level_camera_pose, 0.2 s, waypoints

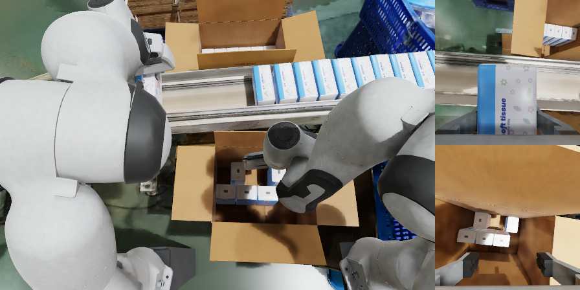R 160 882 261, 10 99 6, 99 -11 10, 76. L -239 753 498, 9 99 -7, 99 -8 11, 48. Camera 906, -3 94 35, 100 3 0
R540721315510599506599489510076 L440688375509599493599492511048

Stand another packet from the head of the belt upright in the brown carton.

R533709315507599509598491518078 L441683371513598486598490517044
